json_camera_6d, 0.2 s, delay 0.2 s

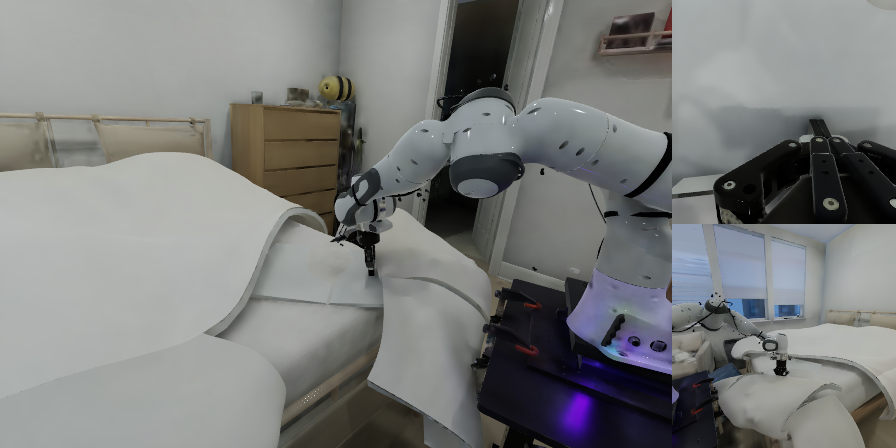R 123 167 1131, 10 94 33, 15 -34 93, 0. Camera 561, 6 -95 -32
{"arm": {"position": [0.123, 0.167, 1.131], "rotation": [-0.983, 0.047, 0.177, 0.151, -0.340, 0.928], "gripper": 0.000}}

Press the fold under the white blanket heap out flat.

{"arm": {"position": [0.147, 0.164, 1.112], "rotation": [-0.977, 0.076, 0.199, 0.168, -0.298, 0.940], "gripper": 0.000}}
